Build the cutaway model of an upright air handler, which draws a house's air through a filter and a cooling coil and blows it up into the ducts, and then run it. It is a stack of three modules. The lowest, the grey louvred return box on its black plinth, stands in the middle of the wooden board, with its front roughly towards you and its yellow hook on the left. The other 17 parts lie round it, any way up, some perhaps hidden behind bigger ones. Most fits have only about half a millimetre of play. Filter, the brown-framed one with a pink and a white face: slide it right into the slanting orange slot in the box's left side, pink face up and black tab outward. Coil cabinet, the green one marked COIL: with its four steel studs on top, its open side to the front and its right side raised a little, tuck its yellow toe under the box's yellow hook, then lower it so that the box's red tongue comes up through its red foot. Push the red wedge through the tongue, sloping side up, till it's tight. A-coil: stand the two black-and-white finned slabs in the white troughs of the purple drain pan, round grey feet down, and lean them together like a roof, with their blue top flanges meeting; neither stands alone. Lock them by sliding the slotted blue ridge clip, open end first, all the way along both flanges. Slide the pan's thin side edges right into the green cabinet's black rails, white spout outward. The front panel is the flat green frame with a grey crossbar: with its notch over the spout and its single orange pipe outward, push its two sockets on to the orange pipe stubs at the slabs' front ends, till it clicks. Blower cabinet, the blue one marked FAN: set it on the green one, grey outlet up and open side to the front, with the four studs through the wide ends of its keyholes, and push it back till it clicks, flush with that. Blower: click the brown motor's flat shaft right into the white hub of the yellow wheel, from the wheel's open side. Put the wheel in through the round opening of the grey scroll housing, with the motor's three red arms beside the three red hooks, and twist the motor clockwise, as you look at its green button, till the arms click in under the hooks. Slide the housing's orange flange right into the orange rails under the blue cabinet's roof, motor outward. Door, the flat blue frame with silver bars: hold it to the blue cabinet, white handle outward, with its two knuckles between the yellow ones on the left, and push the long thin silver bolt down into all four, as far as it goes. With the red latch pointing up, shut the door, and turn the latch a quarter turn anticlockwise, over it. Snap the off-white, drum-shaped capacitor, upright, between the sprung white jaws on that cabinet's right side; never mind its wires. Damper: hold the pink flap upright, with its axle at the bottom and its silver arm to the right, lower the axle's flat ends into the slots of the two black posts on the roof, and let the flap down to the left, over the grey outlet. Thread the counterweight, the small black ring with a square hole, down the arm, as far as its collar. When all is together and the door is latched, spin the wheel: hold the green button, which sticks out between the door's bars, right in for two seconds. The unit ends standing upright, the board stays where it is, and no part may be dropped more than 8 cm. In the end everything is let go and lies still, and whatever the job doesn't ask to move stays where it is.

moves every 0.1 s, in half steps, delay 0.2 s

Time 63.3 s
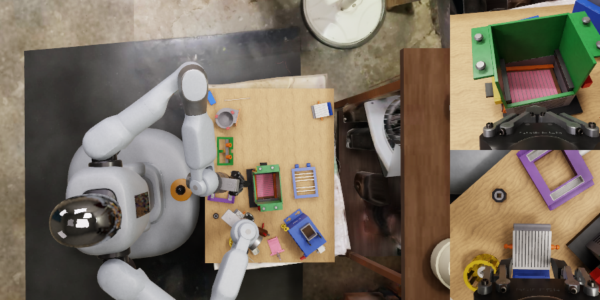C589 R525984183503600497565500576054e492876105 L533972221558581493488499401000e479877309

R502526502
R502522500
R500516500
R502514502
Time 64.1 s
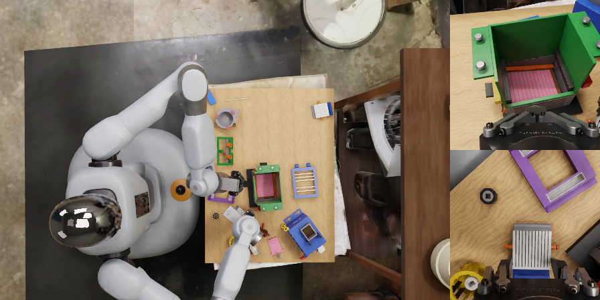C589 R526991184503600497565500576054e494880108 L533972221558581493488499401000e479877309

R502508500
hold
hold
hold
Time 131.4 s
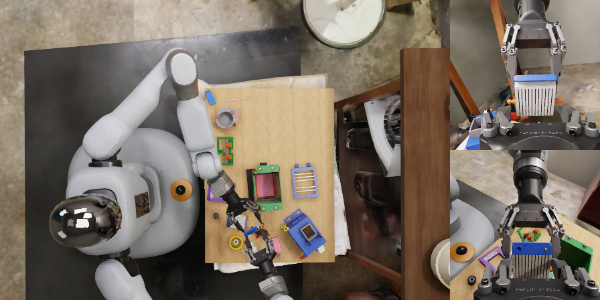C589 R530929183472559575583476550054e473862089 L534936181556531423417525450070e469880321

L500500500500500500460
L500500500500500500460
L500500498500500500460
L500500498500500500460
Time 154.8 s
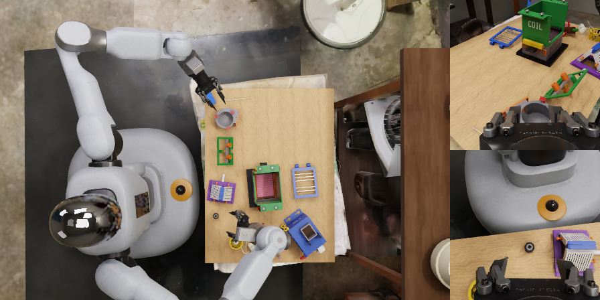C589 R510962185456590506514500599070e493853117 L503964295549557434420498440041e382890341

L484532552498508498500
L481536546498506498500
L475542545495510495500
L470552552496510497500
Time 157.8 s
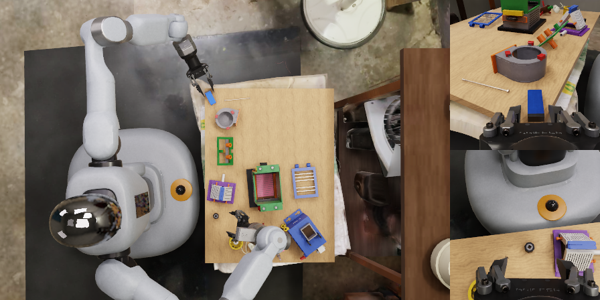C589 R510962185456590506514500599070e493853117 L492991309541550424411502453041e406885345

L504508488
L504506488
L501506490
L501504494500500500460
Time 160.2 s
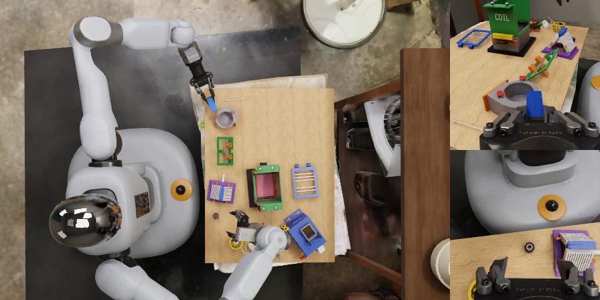C589 R510962185456590506514500599070e493853117 L495974296534550420408500461024e395886344

L514472429498516498490
L515480427500516500490
L517484426500518500490
L515486425500518498490
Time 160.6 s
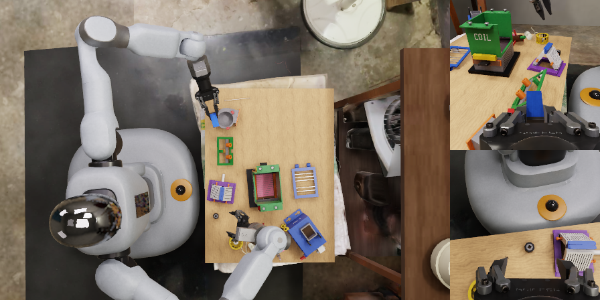C589 R510962185456590506514500599070e493853117 L498967281524550417404501473024e401885345

L515488427500516498490e548508501
L513490427500516500490e549512499
L513490425498518500490
L513494425500518500490
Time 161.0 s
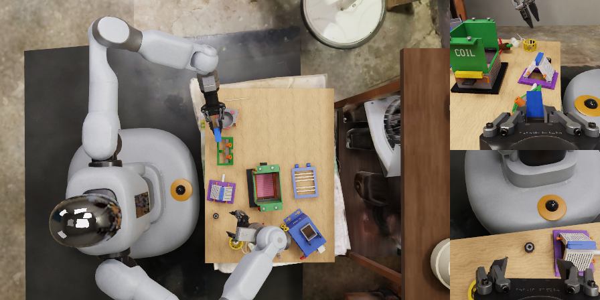C589 R510962185456590506514500599070e493853117 L501965266514550415401501484024e412884345

L515498427500516500490
L515500427500516500490
L512510429500516500490
L514518431500516500490e567524482
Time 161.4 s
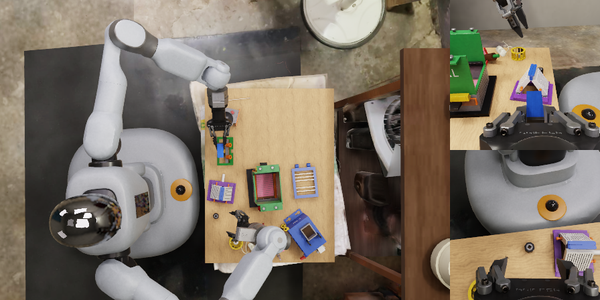C589 R510962185456590506514500599070e493853117 L503965251504550414400501496024e425885344

L514522433498514500490e566530479
L513528441498512500490
L509530455500510500490
L509528467500506500490
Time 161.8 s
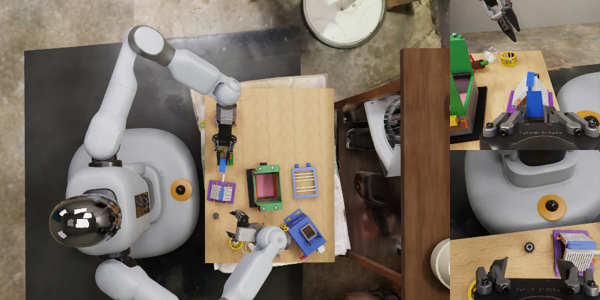C589 R510962185456590506514500599070e493853117 L505969237494550414400501507024e438888340

L508522473500504500490
L505518479500504500490
L502512484
L502508486
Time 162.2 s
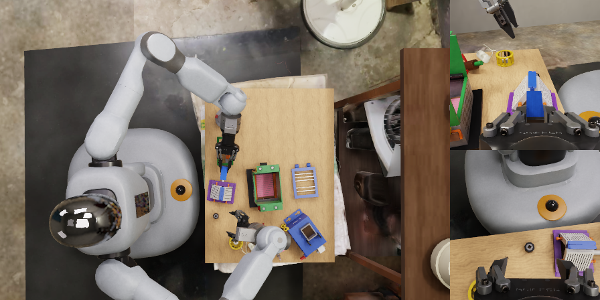C589 R510962185456590506514500599070e493853117 L507974231490550414401501512024e447891336

L500506486
L498504486
L496504487
L496504485e502514498
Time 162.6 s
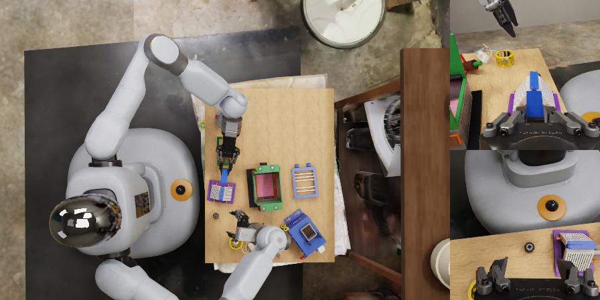C589 R510962185456590506514500599070e493853117 L507975228490550414401501512024e449892335

L496504485e502514498
L498498486
L501498492
L501498496
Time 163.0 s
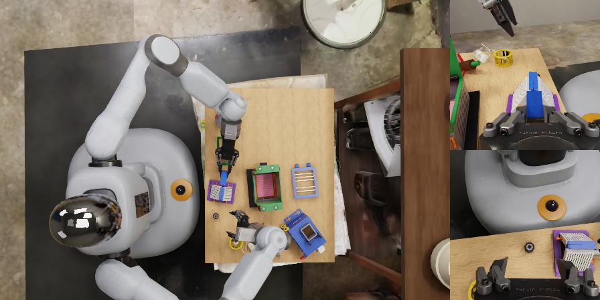C589 R510962185456590506514500599070e493853117 L507976226490550414401500512024e449894335

hold
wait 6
L500500500500502500490
hold
L501500496
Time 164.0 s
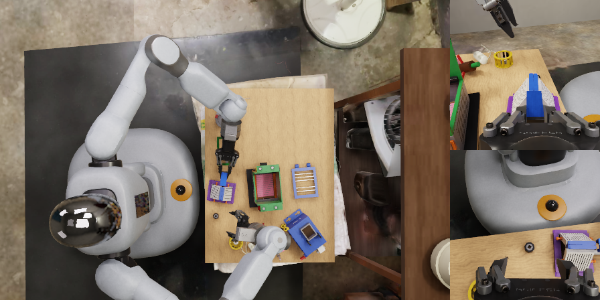C589 R510962185456590506514500599070e493853117 L507976225489550414401501513024e449894335

L499500492
L500500488
L498500488
L499500492
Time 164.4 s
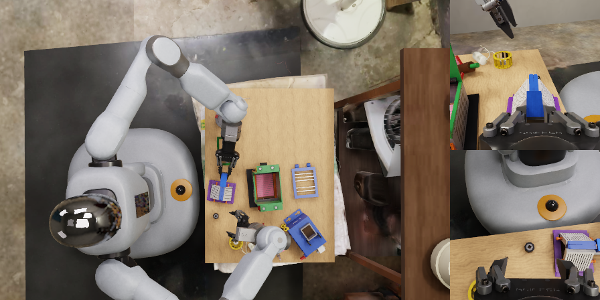C589 R510962185456590506514500599070e493853117 L507976224489550414401501513024e450894334

L499500492
L497500490
L497500492
hold
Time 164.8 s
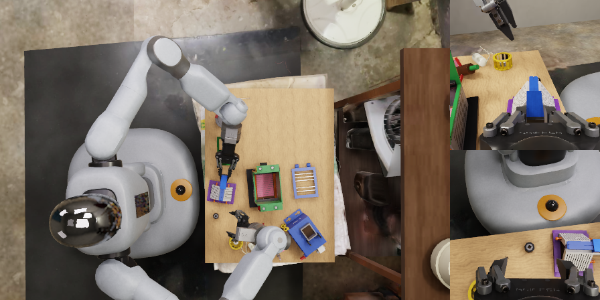C589 R510962185456590506514500599070e493853117 L506976222489550414401501513024e451894334

hold
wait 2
L498502484
L496502469
L492502471
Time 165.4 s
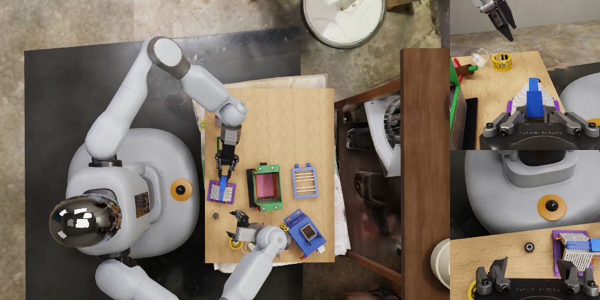C589 R510962185456590506514500599070e493853117 L506976221489550414401501513024e452894334

L493502477
L495502479
L495502481
L496502485
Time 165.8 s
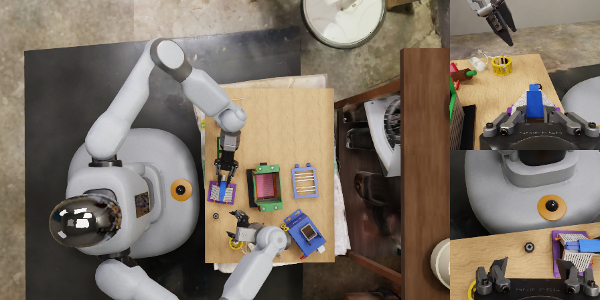C589 R510962185456590506514500599070e493853117 L506976215489550414401501513024e454895332

L496502487
L497502493
L497502495
L497502492
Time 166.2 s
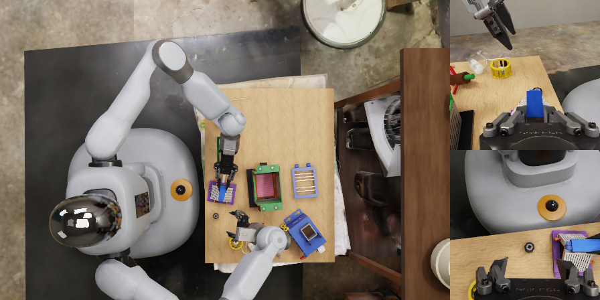C589 R510962185456590506514500599070e493853117 L505976212489550414401501513024e455895331

L498502488
L497502492
hold
hold
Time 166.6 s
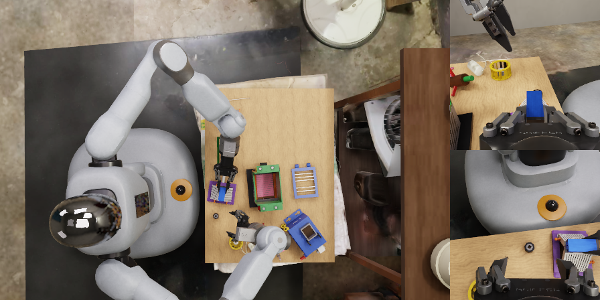C589 R510962185456590506514500599070e493853117 L505976210489550414401501513024e456896331

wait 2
R499496478 L498502502500502500514
R500492456 L498502502500502500513
R501488436 L500482512500500500511
R500486431 L505460523
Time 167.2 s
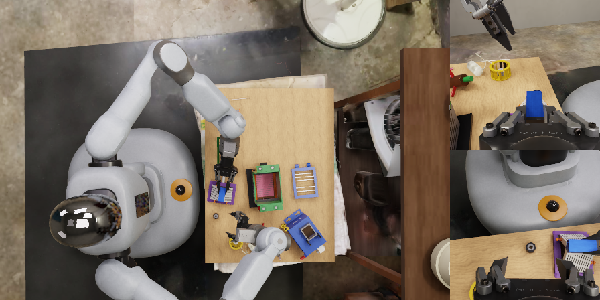C589 R510961183456590506514500599070e492853115 L505976210488550414401501514028e456895331

R498492455 L509448524508504487492
R498498484 L508448515516508472492
L504462503509506479494
L500472500507506481500e482490510
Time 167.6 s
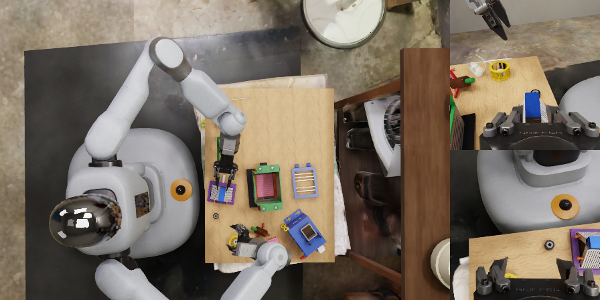C589 R510959173456590506514500599070e488852109 L505970214490555417401505516031e453892333

L501482506514508472500e480490511
L502472502515512468500
L500474500513514468500
Re501490508 L504478503513514466500
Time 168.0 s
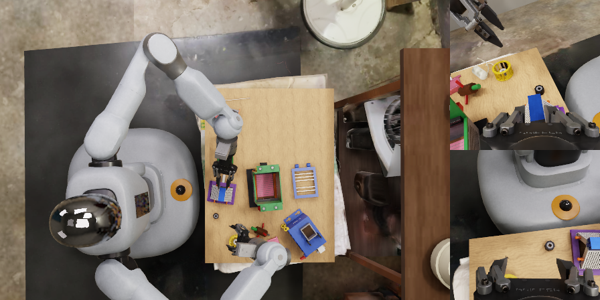C589 R510959173456590506514500599070e487852109 L505966215496564423405521523028e449888335

Re503490510 L502482502513514468500
L500482502511516467500
R499498504 L499484504511518467500
R499498504 L497488504511520469500e487502506
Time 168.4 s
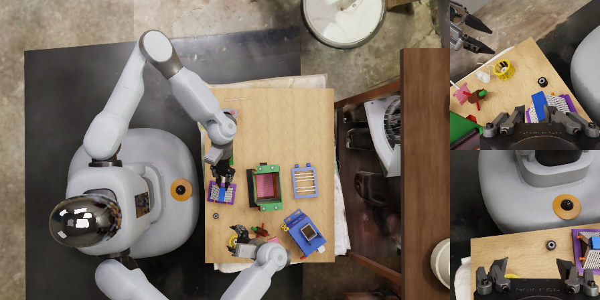C589 R510959172456590506514500599070e487851109 L506963216504571430416540536028e448884336

R499500504 L498490502510520471500e489506504
R499500504 L498490502508520471500
R499500504 L498490502508522471500
L500494502508524471500
